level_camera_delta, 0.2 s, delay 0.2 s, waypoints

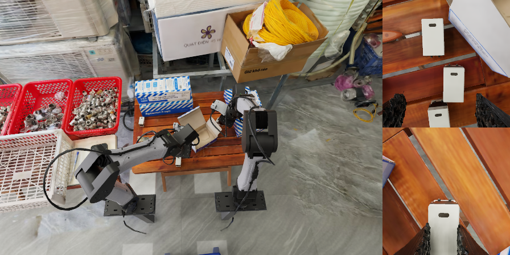R 143 950 548, -32 93 18, 48 0 88, 22. L -57 908 383, 6 93 36, 99 0 -16, 61. Camera 983, -1 88 48, 100 1 0

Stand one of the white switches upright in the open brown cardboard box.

R500480500500501500490 L500499500500500500499
